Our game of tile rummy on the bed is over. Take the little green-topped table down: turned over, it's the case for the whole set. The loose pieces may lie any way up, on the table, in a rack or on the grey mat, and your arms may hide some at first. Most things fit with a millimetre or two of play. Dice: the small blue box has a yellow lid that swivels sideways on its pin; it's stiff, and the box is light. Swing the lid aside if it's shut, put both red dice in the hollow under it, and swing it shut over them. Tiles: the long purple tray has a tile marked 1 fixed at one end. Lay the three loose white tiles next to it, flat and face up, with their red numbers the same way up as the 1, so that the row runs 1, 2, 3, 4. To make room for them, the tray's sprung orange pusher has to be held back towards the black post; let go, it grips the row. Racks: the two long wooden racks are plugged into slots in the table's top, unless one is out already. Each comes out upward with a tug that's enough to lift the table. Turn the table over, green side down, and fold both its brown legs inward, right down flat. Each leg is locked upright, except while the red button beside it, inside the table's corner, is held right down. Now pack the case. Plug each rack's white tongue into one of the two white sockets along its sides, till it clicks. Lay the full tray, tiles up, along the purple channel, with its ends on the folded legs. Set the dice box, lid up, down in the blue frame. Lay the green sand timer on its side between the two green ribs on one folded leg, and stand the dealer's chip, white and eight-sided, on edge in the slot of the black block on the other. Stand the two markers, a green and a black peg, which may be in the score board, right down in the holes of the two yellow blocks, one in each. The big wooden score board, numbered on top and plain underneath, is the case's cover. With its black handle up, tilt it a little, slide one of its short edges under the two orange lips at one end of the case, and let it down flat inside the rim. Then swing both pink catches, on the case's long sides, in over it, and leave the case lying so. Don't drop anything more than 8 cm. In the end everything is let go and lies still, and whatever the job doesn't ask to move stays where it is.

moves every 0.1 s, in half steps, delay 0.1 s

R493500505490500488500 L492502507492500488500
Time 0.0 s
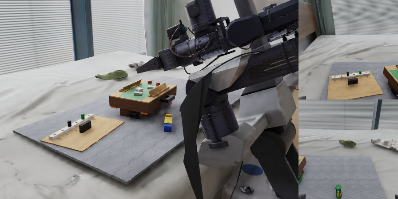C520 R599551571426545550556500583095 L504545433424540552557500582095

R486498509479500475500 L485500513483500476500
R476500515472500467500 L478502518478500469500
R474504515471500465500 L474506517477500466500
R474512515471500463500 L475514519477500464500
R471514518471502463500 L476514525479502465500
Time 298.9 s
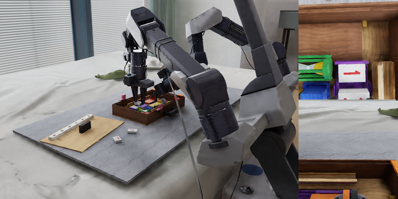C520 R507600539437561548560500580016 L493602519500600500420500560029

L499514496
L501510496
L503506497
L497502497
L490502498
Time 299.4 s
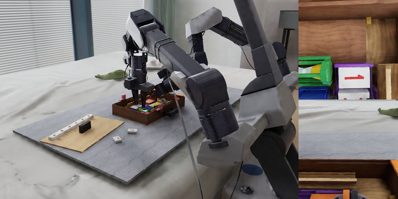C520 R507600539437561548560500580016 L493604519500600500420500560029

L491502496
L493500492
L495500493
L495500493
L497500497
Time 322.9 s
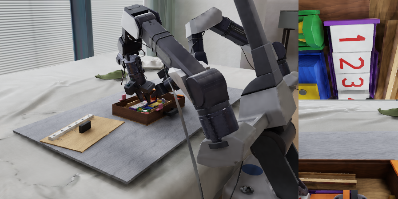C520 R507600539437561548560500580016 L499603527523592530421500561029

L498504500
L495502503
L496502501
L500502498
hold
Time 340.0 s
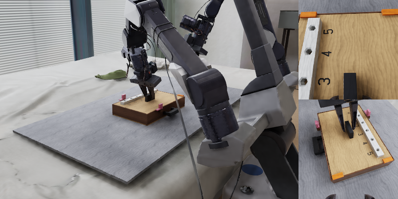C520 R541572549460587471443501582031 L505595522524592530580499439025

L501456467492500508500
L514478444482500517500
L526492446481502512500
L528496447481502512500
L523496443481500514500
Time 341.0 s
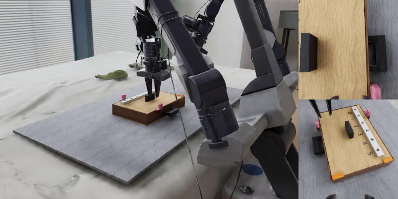C520 R541572549460587471443501582031 L509588502506599509580500440025

L513498476492502507500
L510496482495502505500
L508496483495502503500
L507498485495500503500
L508498483493500503500
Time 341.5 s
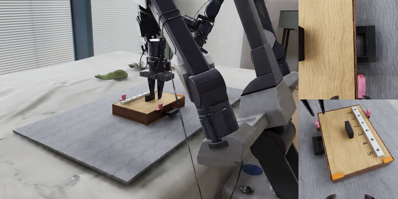C520 R541572549460587471443501582031 L511588498502600503580500440025

L510498484493502503500
L506498491
L505498497
hold
hold
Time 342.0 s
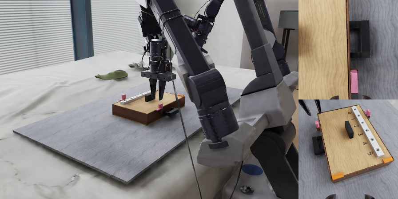C520 R541572549460587471443501582031 L512588495501600500579499439025

L508522508
L517544516500498502500
L516538512
L512532501
L504526499
L500518500500500500475
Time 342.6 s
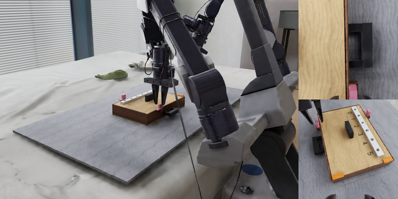C520 R541572549460587471443501582031 L514594498500600500580500440025

L501510496498500500475
L498504498500500500488
L498502500500500500494
L498502500500500500494
L498504500500500500494
L498504500500516500494
L496502499500530500494
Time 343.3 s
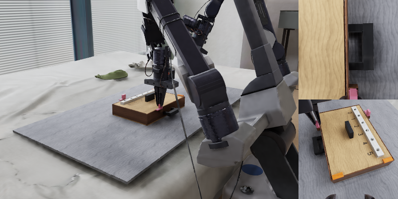C520 R541572549460587471443501582031 L514595498500600500578500438007

L496502499500550500494
L496502499500566500494
L498504500500568502494
L498502500500568502494
L498502500500570500494
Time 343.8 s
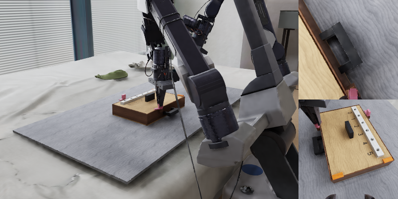C520 R541572549460587471443501582031 L514595498501600500536500407007

L496504499500570500494
L498502500500568500494
L498502502502568502494
L498504502502570500494
L498504502500570500494
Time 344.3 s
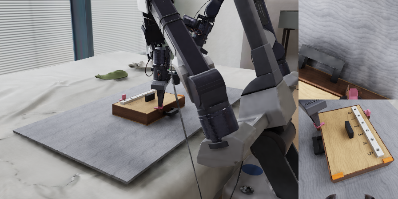C520 R541572549460587471443501582031 L514595497501600500470500405007

L498502502500552500494
L498504500500538502494
L498504500500520502494
L498504502
L498504502502502500516
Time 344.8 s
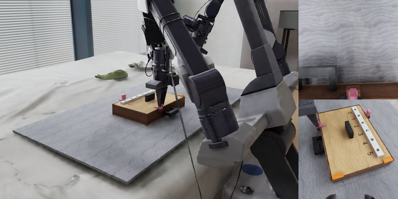C520 R541572549460587471443501582031 L514595497500600499438500421007

L498502502502502500516
L498502500500500500512
hold
hold
hold
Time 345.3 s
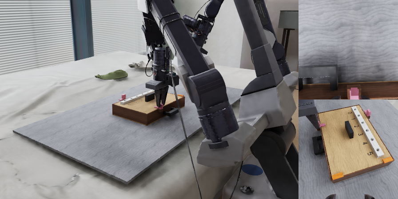C520 R541572549460587471443501582031 L514596498500600500437500422021

hold
L498488500
L498474502
L489458512
L478444524
L486460519
L496484509
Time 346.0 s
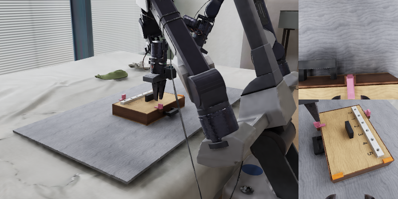C520 R541572549460587471443501582031 L511589499500600499437500422021

hold
hold
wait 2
L490498506501486494500
L475498511501472488500
L462498516501464486500
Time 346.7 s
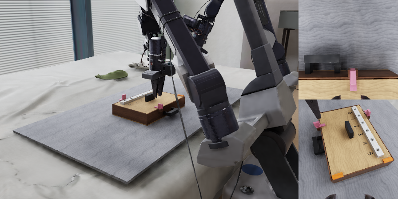C520 R541572549460587471443501582031 L511587500503600500442502419021

L458500515501462486500
L460500514503462484500
L461500512503462484500
L459500511501464486500
L460500514501464486500
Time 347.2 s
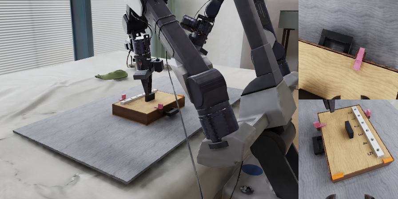C520 R541572549460587471443501582031 L502586504517598505472510405021

L460500514501464484500
L460500514501464484500
L458500513501462486500
L460500514501462486500
L461500512503464484500
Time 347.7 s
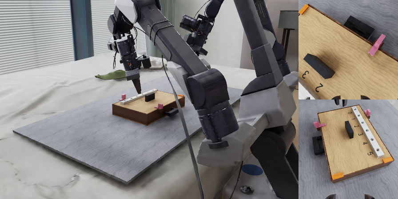C520 R541572549460587471443501582031 L494585508528595514506513401021

L461502512503464484500
L459502511501464486500
L460500514501464486500
L460500514501464486500
L461500512501464484500
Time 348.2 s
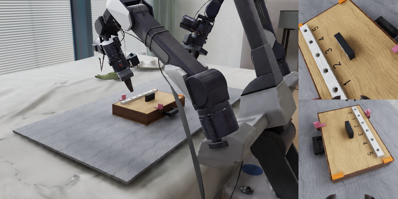C520 R541572549460587471443501582031 L486585512534590526538511408021

L461502512503464484500
L461502512503464486500
L474502507502478492500
L474500507501482494500
L475498511502478490500
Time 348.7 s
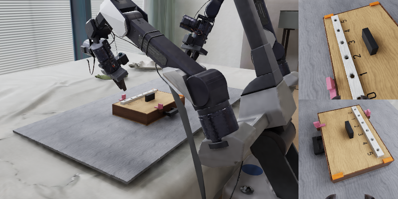C520 R541572549460587471443501582031 L479585514537586536562506422021

L472498508502478492500
L481502502501486496500
L485500503501490496500
L484498507503486495500
L480500506501484494500
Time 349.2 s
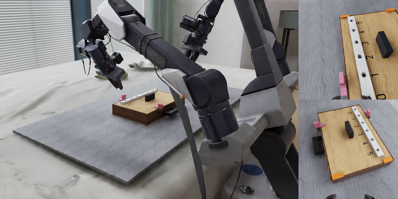C520 R541572549460587471443501582031 L475584516537583542573503431021

L479500504501484494500
L481498504503486495500
L487500501500492498500
L492500500
L496500501
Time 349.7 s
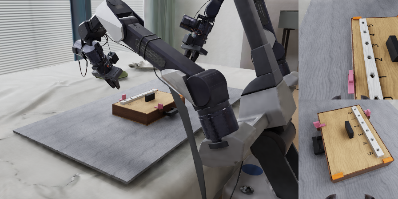C520 R541572549460587471443501582031 L472584517536581546579500439021

hold
hold
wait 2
L511520517500498500500
L524540532500496500500
L533550536
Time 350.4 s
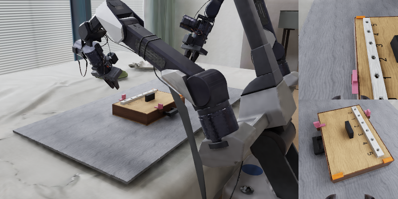C520 R541572549460587471443501582031 L472586519534581547581501441021

L534548532500500498500
L520538523
L514530513
L507516506500500500479
L503506503500500500479
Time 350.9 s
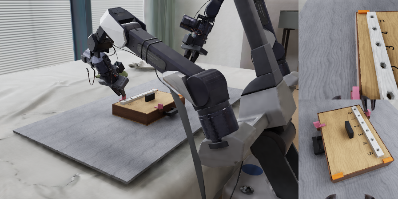C520 R541572549460587471443501582031 L477595525534581548581500442016

L503500503500500500491
L501500504502500500494
L502500502500500500494
L501500504502500500494
L502500502500484500494
L501500504502468500494
L501498504503462505494
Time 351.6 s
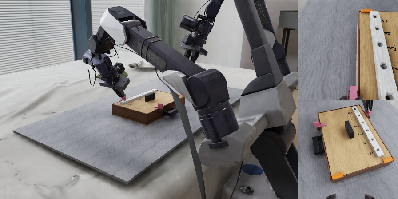C520 R541572549460587471443501582031 L477595525531581549586498449007

L502498502501462504494
L502498502501464504494
L502498502502464502494
L502498502502462502494
L502500502502462502494
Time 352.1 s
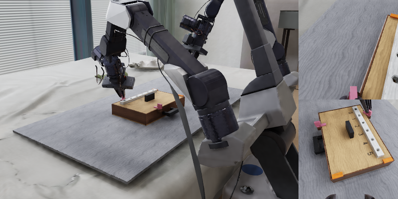C520 R541572549460587471443501582031 L477595525511581557598499482007

L502498502502462502494
L500498502502462502494
L502500500502462502494
L502500500502462502494
L502498502502464502494
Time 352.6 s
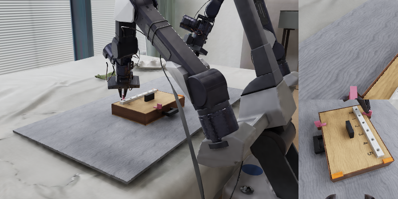C520 R541572549460587471443501582031 L477595525490581557598499518007

L502500500500464502494
L500500502500462502494
L500498502502462502494
L500500500502462502494
L500500500500462502494
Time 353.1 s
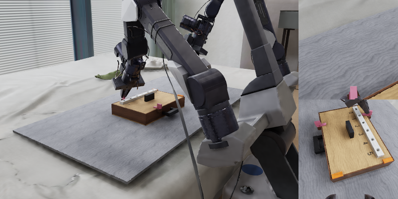C520 R541572549460587471443501582031 L478595525471581550586499551007

L500500502500462502494
L500500500500462502494
L500500500500462502494
L500502500500462502494
L500502502500478500516
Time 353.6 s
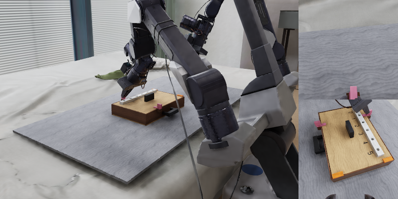C520 R541572549460587471443501582031 L478595525454581537563500578007

L500502502498494500516
L500500500500500500512
hold
hold
hold
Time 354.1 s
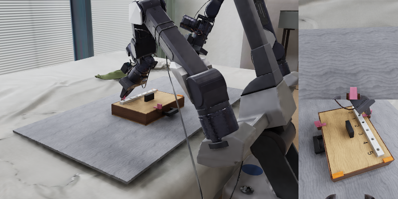C520 R541572549460587471443501582031 L478596525452581534558500582021

hold
L511480494
L521460486
L538436477
L549424472
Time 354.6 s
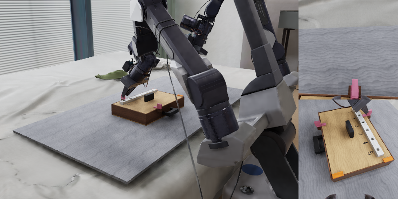C520 R541572549460587471443501582031 L480592523452581533558501582021

L535450481
L513476497
L500496500
hold
hold
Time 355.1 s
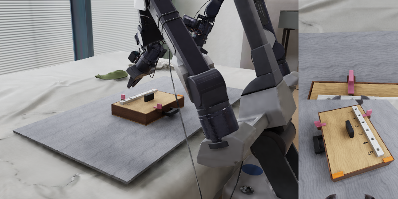C520 R541572549460587471443501582031 L485584520452581535558500581021

L492480472498500500540
L486460444498500500540
L477442427502498500540
L474434431503498503537
L474438429502500502524
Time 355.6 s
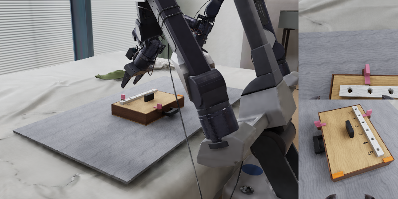C520 R541572549460587471443501582031 L483578509452582533558501581073

L476438431502500500510
L483460455
L491478484
L498496498
hold
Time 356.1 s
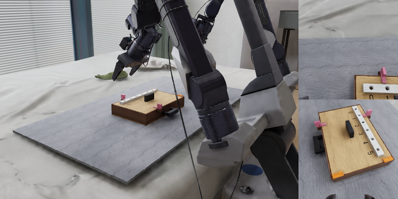C520 R541572549460587471443501582031 L480568499452581534558500582089

hold
hold
hold
hold
hold
